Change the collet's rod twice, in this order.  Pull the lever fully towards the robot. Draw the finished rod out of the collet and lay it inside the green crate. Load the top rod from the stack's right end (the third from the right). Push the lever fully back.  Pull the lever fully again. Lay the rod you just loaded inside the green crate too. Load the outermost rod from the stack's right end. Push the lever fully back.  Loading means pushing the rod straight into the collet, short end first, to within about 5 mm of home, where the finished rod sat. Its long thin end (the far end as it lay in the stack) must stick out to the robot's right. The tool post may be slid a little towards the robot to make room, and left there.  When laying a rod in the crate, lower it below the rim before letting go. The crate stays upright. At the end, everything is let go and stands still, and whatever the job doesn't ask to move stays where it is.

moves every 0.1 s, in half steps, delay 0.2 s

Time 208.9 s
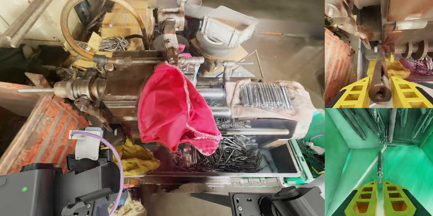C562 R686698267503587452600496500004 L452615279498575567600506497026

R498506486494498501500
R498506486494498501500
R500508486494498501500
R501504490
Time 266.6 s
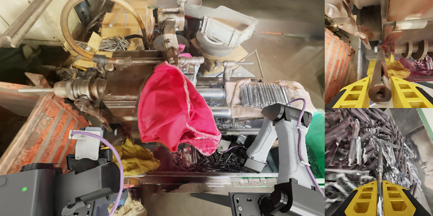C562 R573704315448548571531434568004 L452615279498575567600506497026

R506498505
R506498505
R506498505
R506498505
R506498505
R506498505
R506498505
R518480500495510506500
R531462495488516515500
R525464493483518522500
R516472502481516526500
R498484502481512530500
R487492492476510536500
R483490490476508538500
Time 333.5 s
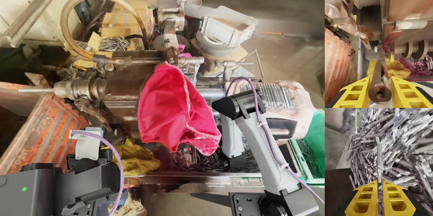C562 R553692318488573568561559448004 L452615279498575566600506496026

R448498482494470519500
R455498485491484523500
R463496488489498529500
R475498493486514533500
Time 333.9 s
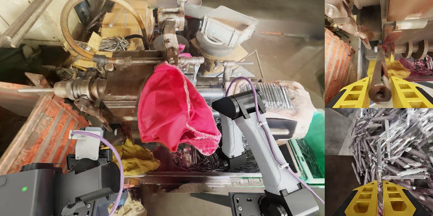C562 R547692315474573563565562455004 L452615279498575566600506496026

R484498496484526536500
R492498499484532536500
R496500502484536534500
R498500502487534531500
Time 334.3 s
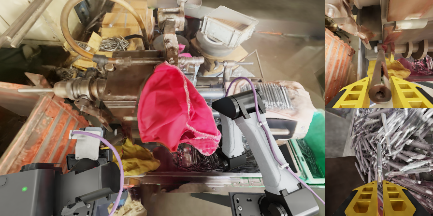C562 R547691315472573562552566446004 L452615279498575566600506496026

R498500502487530527500
R498500502490524521500
R498500502492518515500
R498500502495510509500
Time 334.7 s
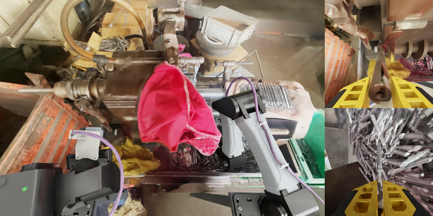C562 R547691316472573562531568434004 L452615279498575566600506496026

R496500502497504506500
R496500502
R496500502
R496500502
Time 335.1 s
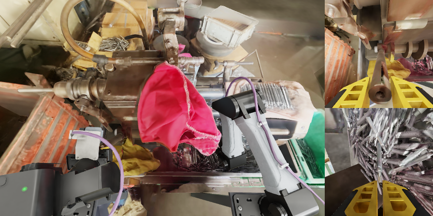C562 R547691316472573562527568432004 L452615279498575566600506496026

R496500502
R496500502
R496500500
R496500500
R496500500
R496500502
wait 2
R498500502
R502500502500502498500
R504500502
R506500505500504496500
R508500505500504496500
R509500505501506494500
R513500508503508494500
R515500508503510494500
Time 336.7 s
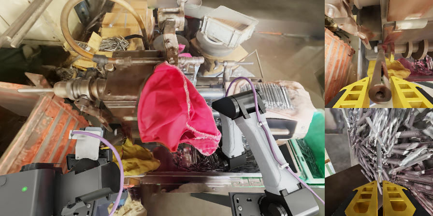C562 R547691316473573562526568432004 L452615279498575566600506496026

R517500508503510492500
R519500508503510492500
R519500508503510492500
R517500508503510492500
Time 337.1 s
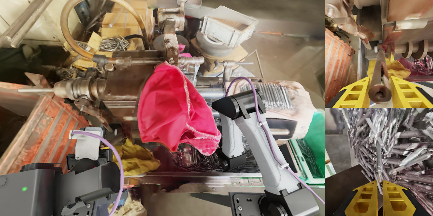C562 R547691316473573563525568431004 L452615279498575566600506496026

R515500508503508492500
R513500506501508494500
R513500506501506494500
R513500506503506494500
R513502506503506494500
R513500506503506494500
R513500506503506494500
R513500506501506494500
R513500506503506494500
R513502506503506494500
R513500506501506494500
R513500506503506494500
R513500506503506494500
R513500506503506494500
R513500506501506494500
R513502506504500486500
R515502506506494481500
R515502506509492477500
R515502508509490477500
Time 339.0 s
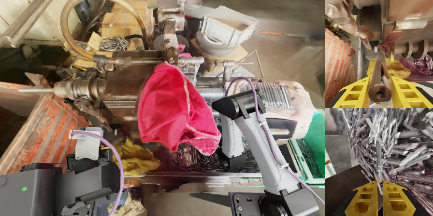C562 R548691316473573563525568431004 L452615279498575566600506496026

R517500508509492477500
R517500510509492475500
R519498510511492475500
R519498510511492475500
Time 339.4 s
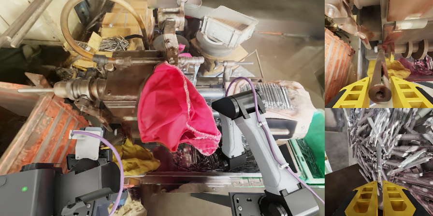C562 R548692316474574562533568434004 L452615279498575566600506496026

R521496512511494475500
R523496515511494475500
R525496515511496473500
R525496515513496473500
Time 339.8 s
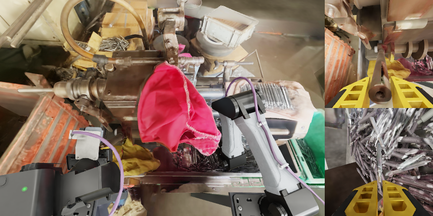C562 R548692315475574562540566437004 L452615279498575566600506496026

R523494515510500479500
R520494516510504485500
R521494514507506489500
R521494514507508489500
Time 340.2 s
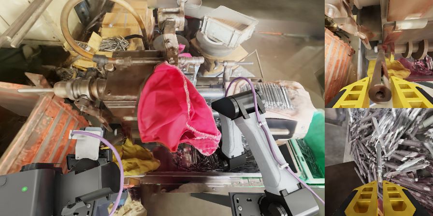C562 R548692315476574562546565440004 L452615279498575566600506496026

R519494514507508489500
R519494514507508489500
R519494514507508489500
R521494514507508489500
R519494514507506491500
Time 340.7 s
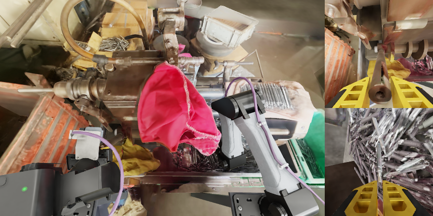C562 R548692315476574562546565440004 L452615279498575566600506496026

R519494514507506491500
R519494514507506491500
R519494514507506491500
R519494514507506491500
R519494514507506491500
R519494514507506491500
R517494512507508493500
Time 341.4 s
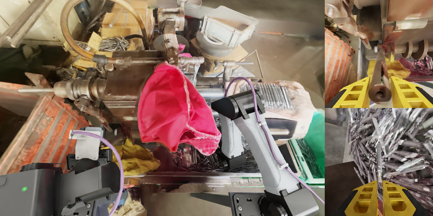C562 R548692315477574563547565440004 L452615279498575566600506496026

R511498507502506496500
hold
R484500496497492508500
R474500495497488510500
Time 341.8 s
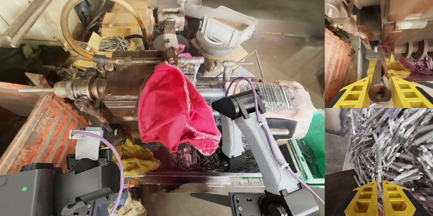C562 R554691318488573567547564439004 L452615279498575566600506496026

R471502493497486512500
R469502492497486512500
R469502492497486512500
R469500492497486512500
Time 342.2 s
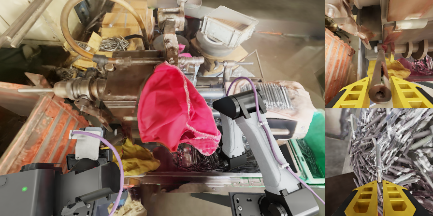C562 R555691318490573568547563439004 L452615279498575566600506496026

R467502492497486512500
R467502492497486512500
R467502492497486512500
R467502492497484512500
R465502492496484514500
R465502492496484514500
R465502492494492521500
R465502492493502529500
R465502492490510539500
R465502492489516545500
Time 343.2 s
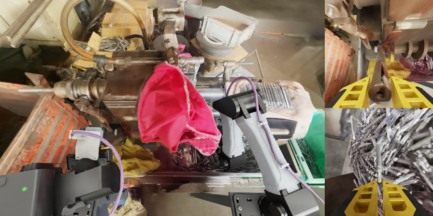C562 R555691318490573568546564438004 L452615279498575566600506496026

R465500492489520547500
R467502492489522549500
R467500492489522549500
R468502494489522547500
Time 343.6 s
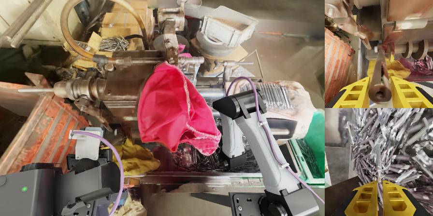C562 R555691318490573568529567432004 L452615279498575566600506496026

R470502495489522545500
R471502493489522543500
R473504493489520541500
R475506491488518537500
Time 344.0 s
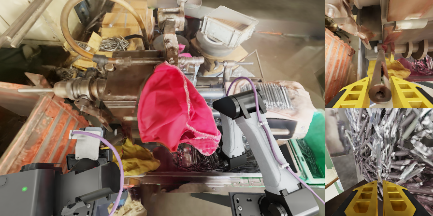C562 R556690319489572569505569428004 L452615279498575566600506496026

R477508489488514533500
R477510487489510529500
R477512485487504523500
R475512485488498519500
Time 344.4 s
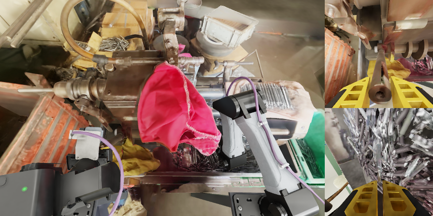C562 R556690320490571570489569429004 L452615279498575566600506496026

R476514483488496515500
R476514483489494513500
R476514483489492513500
R476514483489492513500
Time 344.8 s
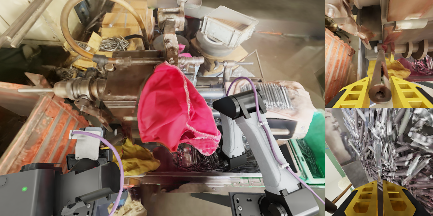C562 R556689320490570570486569429004 L452615279498575566600506496026

R476514483489492513500
R476514483489492513500
R476514483489492513500
R476514483489492511500
R476514483489492511500
R476514483489490511500
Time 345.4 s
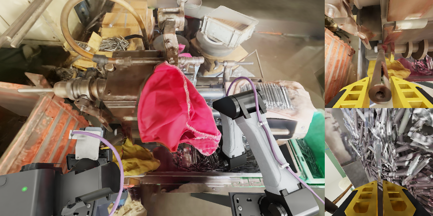C562 R556689320490570570484569429004 L452615279498575566600506496026

R478514483489490509500
R476514483490482501500
R476514483493472493500
R476514483494466485500
R474514483494460479500
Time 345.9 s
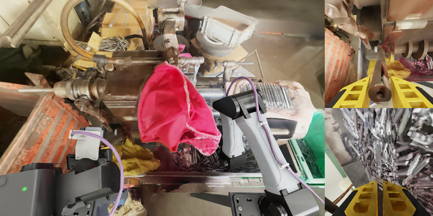C562 R556689320490570570485569429004 L452615279498575566600506496026

R473512485496456477500
R473510487496454477500
R473508489499454476500
R471506491500454478500
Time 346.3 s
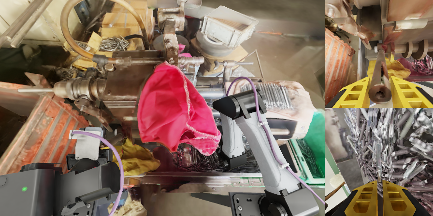C562 R556690319491572569503569428004 L452615279498575566600506496026

R471502493502454478500
R470500495504454478500
R468498498504452478500
R468496498506452479500
